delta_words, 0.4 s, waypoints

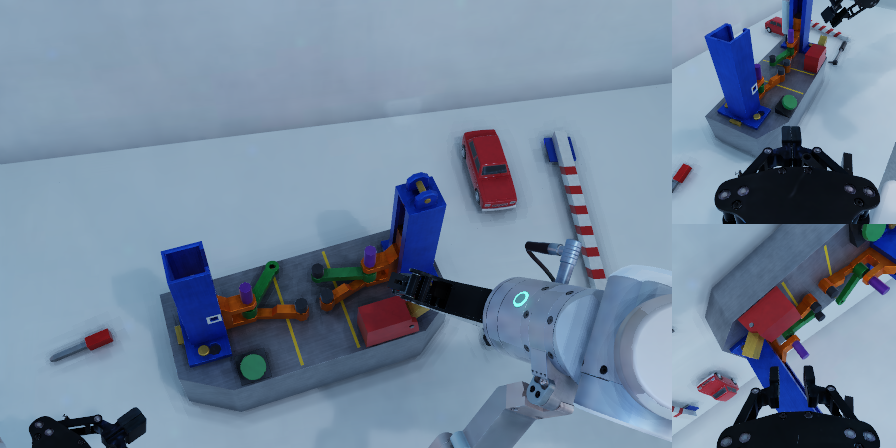R 74 573 302, -40 74 54, -86 -51 7, 22. L -162 574 183, 67 27 69, 71 -1 -70, 0. Camera 731, 0 84 55, 100 0 0

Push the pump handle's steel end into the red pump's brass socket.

R right 80 down 16 away 23 tipnear 21 cw 16 tipleft 6 open 5 L right 0 tipaway 0
